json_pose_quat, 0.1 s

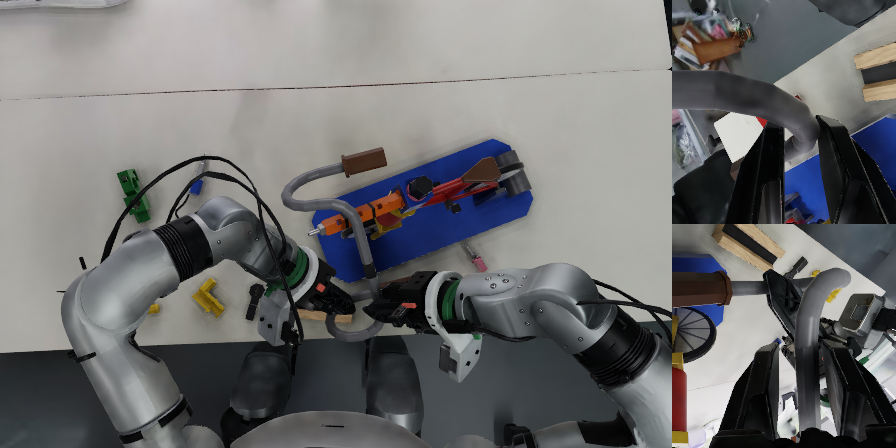R 184 -49 192, 1 67 -75, -63 58 51, 21. L 180 -10 110, -36 -61 -71, 38 60 -71, 14. Camera 176 -7 862, 15 2 -99, 3 -100 -1
{"right": {"position": [0.184, -0.049, 0.192], "rotation": [0.122, -0.312, 0.881, 0.334], "gripper": 0.021}, "left": {"position": [0.180, -0.010, 0.110], "rotation": [0.097, -0.254, -0.888, 0.370], "gripper": 0.014}}

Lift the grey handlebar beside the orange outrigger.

{"right": {"position": [0.184, -0.052, 0.196], "gripper": 0.040}, "left": {"rotation": [0.098, -0.255, -0.888, 0.370], "gripper": 0.000}}
